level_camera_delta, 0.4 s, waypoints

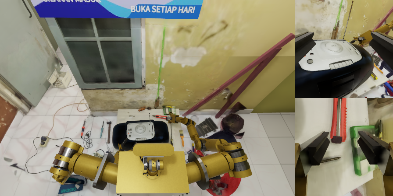R 233 1554 807, -29 81 51, 10 -51 85, 50. L -116 1290 450, 49 13 86, 85 -28 -44, 87. Camera 1787, 1 83 56, 100 -1 0

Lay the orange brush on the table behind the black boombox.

R522478488500500500492 L500500500500500500502
